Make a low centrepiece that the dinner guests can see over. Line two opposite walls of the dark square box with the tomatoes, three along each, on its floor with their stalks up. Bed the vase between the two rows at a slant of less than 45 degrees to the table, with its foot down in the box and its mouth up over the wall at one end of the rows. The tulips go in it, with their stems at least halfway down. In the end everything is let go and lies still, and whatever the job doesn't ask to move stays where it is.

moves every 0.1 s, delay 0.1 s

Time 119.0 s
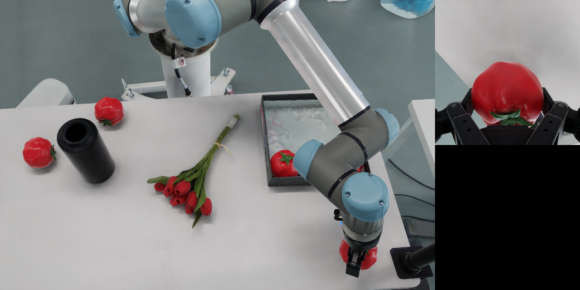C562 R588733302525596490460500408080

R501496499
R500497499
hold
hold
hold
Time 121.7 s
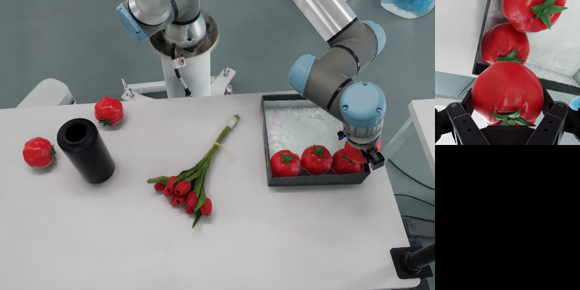C562 R594714368534591522542506410080

R481505598502468488490
R484503567502479491490
R492501531501490495490
R498499508
R501498500
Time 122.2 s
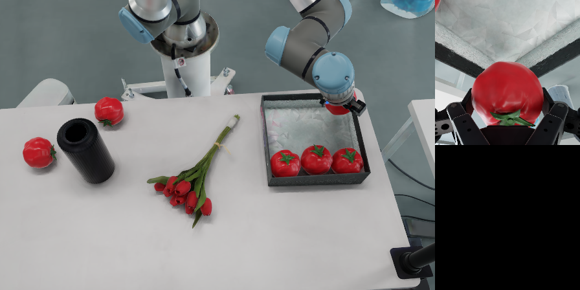C562 R587717400535586538572501431080

R501498500
R501498500
R501498500
R500498500
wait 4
R501506500
R501512501
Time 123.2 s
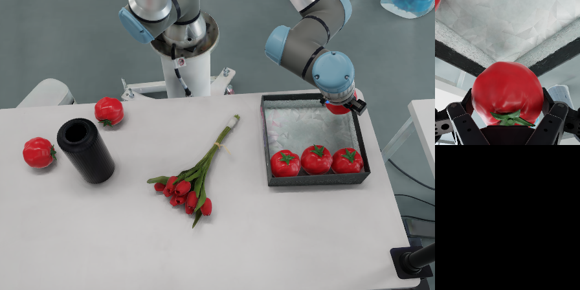C562 R588716400535586537572500431080

R502517502
R501518503
R502518503
R501517503
R502517503
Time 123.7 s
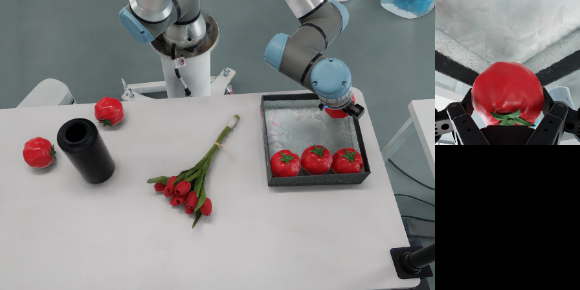C562 R589723401536586537572500431080

R501517502
R502518502
R501518503
R502518503
R501517503
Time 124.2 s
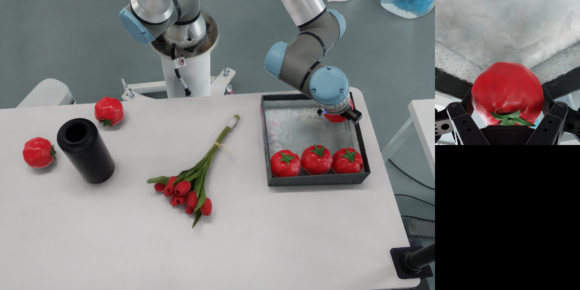C562 R589730402536586537572500431080

R501515502
R500514502
R501511502
R500509502
R500506502
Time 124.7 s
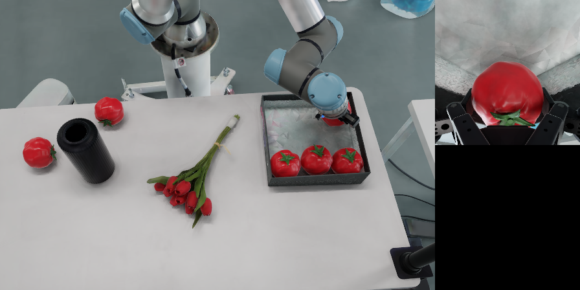C562 R590735402536586537572500431080

R500506501
R500504501
R499503501
R499501501500500501514
R500501500500500500508
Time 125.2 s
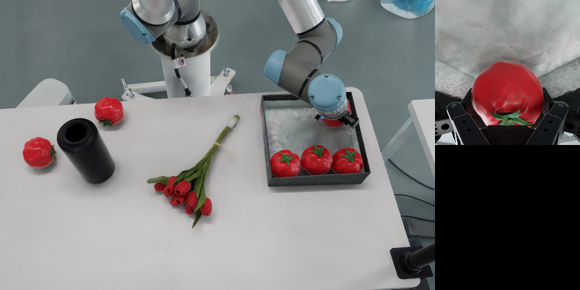C562 R590736403535586537572500431080

R500501500500500500508
R500500500500500500507
hold
hold
hold
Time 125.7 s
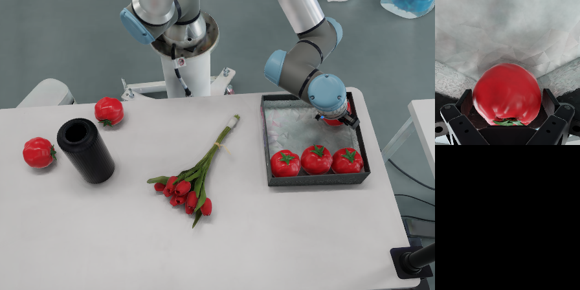C562 R590736403535586537572501431088

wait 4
R499494498
R498489497
R497484496
R497483496
R497482496
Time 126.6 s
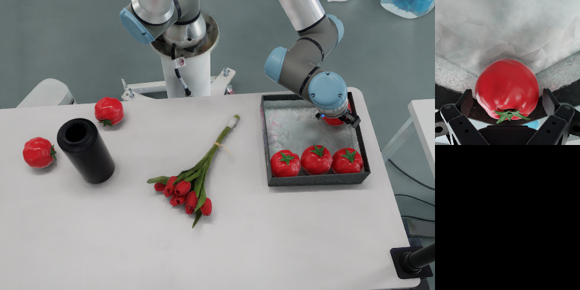C562 R589733402535586538572501431088

R497482496
R497483497
R497483496
R497483496
R497483496
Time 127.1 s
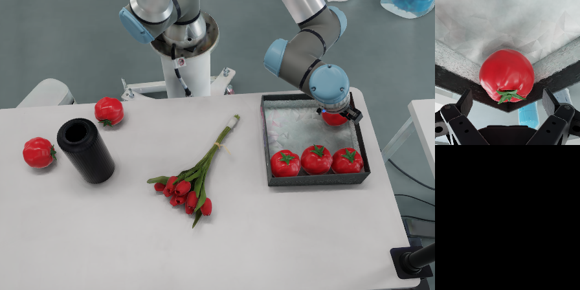C562 R588726401535586538572501431088

R498487497
R499492498
R500497499
hold
hold
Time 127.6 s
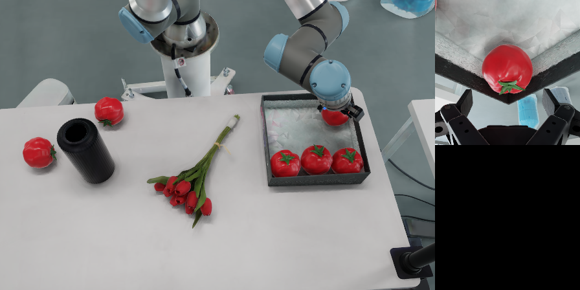C562 R587722400535586538572501431088

hold
R495498493499501500500
R481496473495502500500
R459494444490504501500
R433490417485507503500
R406486399482509505500
R378481391480510508500
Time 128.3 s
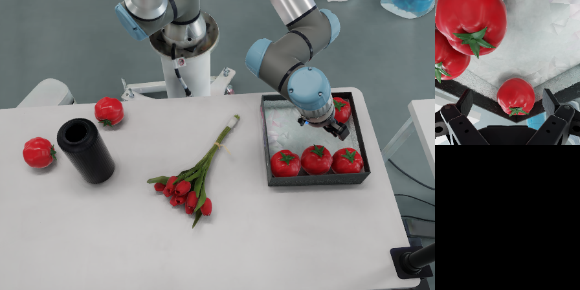C562 R570719378535591523568493427088

R415487430487506506500
R397483434487508508500
R368478433486509512500
R381480442488508511500
R374477456490508513500
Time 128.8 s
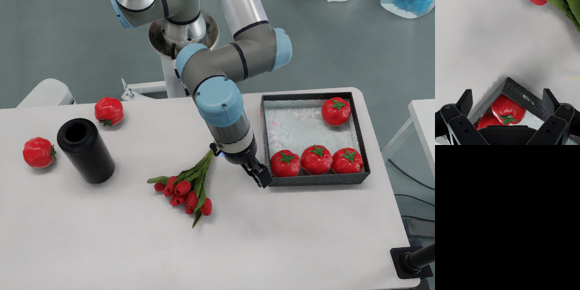C562 R518711341523597496559483421088

R352472466490509515500
R369475471491508513500
R373474489493508513500
R365471501495509515500
R380474502496508513500
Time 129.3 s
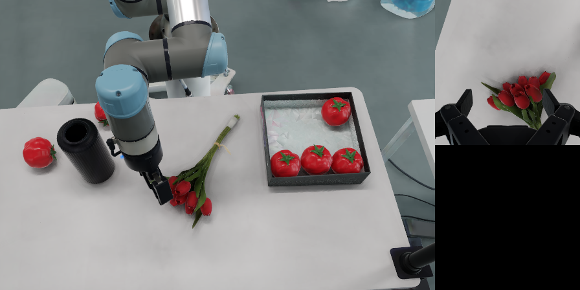C562 R461700329501598482553484417088

R399476512498507512500
R405477518499506511500
R391473525499508513500
R434483518500504508500
R472492509500502504500
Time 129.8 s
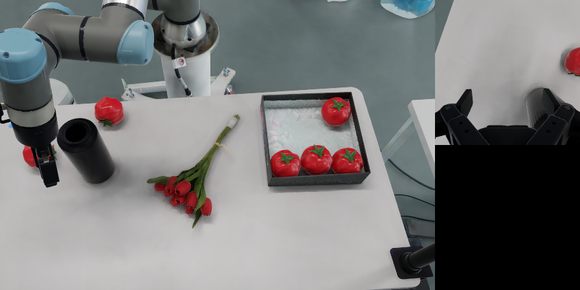C562 R412689336480596480545491411088

R493497502
hold
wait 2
R494509505
R478533518501502503500
R458562538501504506500
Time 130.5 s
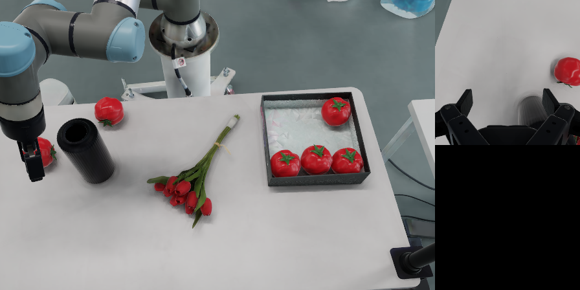C562 R406690338477595480545492411088

R446581559502506509500
R447583573502506510500
R458570572502506509500
R473546554502504506500
R488521526501502502500
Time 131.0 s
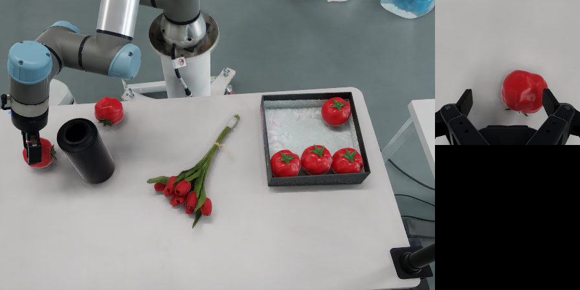C562 R386721365463592484537499407088

R496506507
R499502501
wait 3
R500507500
R500513500
R500517500
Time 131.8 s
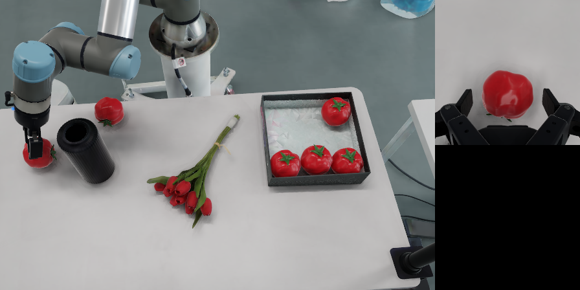C562 R384726369462591485536500407088

R500517500
R500517500
R500517501
R500516501
R500512500
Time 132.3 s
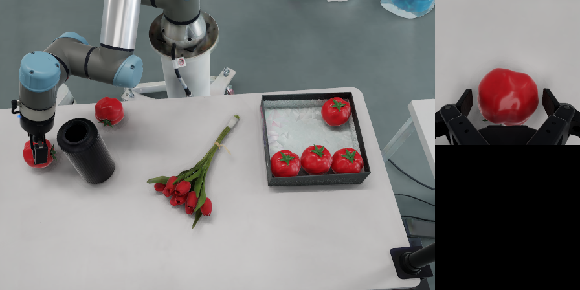C562 R384733369462591485536500407088

R500511500
R500510500
R500510500
R500508500
R500505500
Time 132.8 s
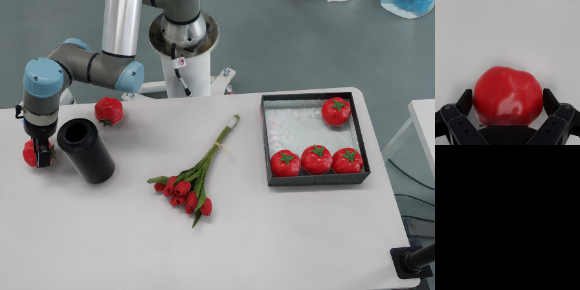C562 R384738369462591485536500407088

R500503501
hold
hold
R500501500500500500460
R500501500500500500460
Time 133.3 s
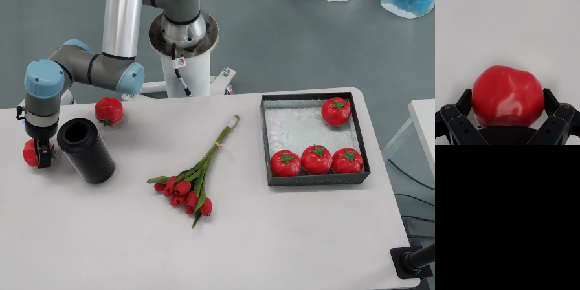C562 R384739369462591485536500407088

R500501500500500500460
R500501501500500500460
R500501501500500500460
R500501501500500500460
hold
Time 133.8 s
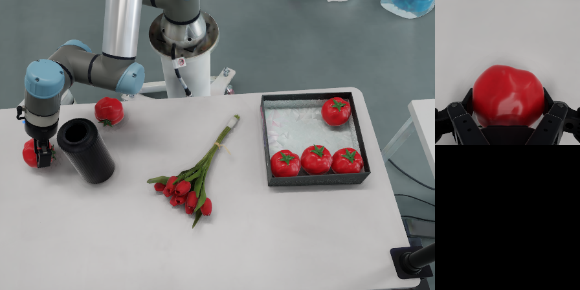C562 R384739369462591485536500407079

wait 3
R500495500
R500489500
R500483500
R500481499
R500481499
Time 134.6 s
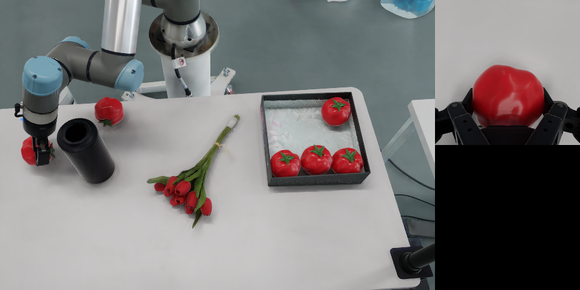C562 R384736369462591485536500407079

R500487499
R500493499
R500498499
R500498499
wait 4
R502487496495505495490
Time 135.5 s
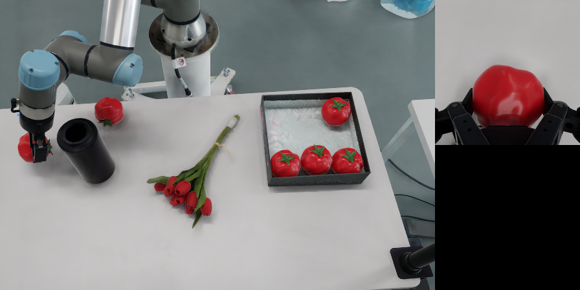C562 R384732369462591485536500407079

R506461491486514484490
R507449491483518479490
R504465495489512486490
R501490499497504496490
hold
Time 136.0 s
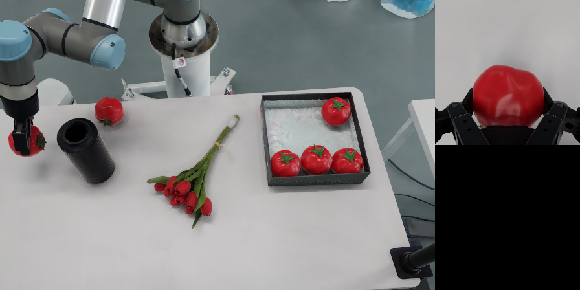C562 R386718366477594475518479404079

hold
R500502501
R500502501
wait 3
R501502499499500499490
R501507497497503496490
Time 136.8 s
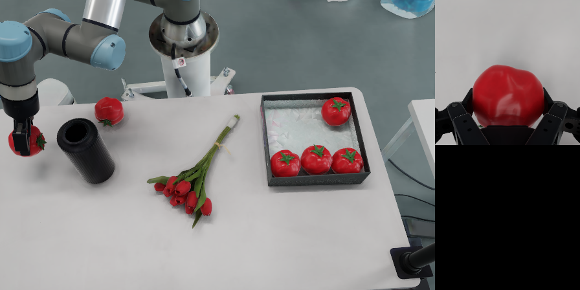C562 R386718366476594475518479404079

R503513494493507491490
R503519491489512485490
R504522489486515481490
R504524488484517477490
R504523489483518474490
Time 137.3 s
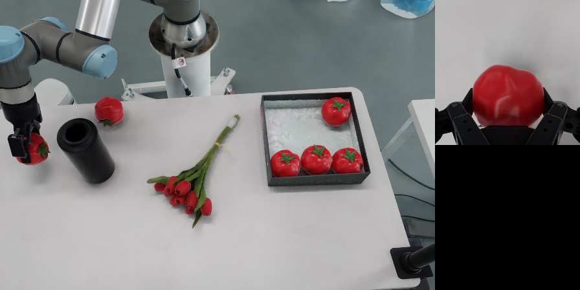C562 R387725362490593464498463407079

R504519490482518472490
R505515493482518471490
R505510498482517470490
R505505503483515469490
R504500508484513469490
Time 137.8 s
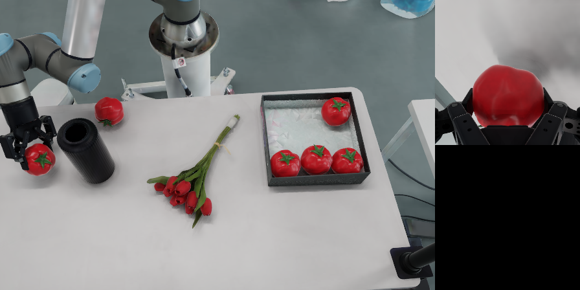C562 R389732359516577438454450426079

R505497512485510471490
R505495516487508474490
R505493518489506478490
R504493517492504481490
R504494514494503486490
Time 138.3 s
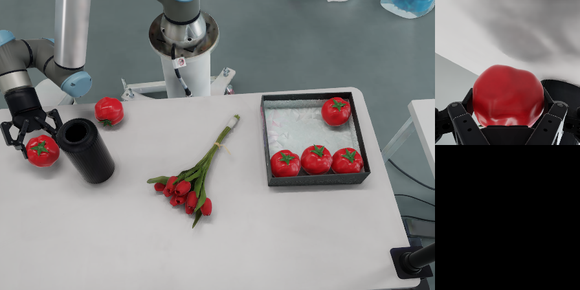C562 R391730365533551421426462444079

R502496509496501491490
R501498505498501496490
hold
hold
hold
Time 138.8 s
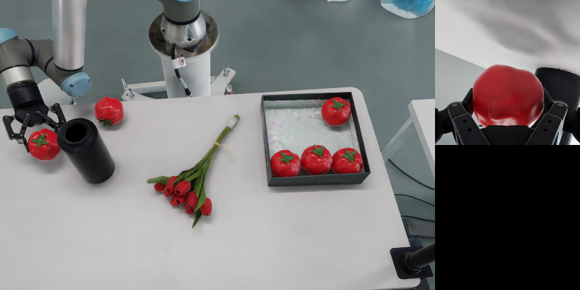C562 R392729368537544418421468448079

hold
R499506500
R500512500
R500516500
R500510500
R499508499
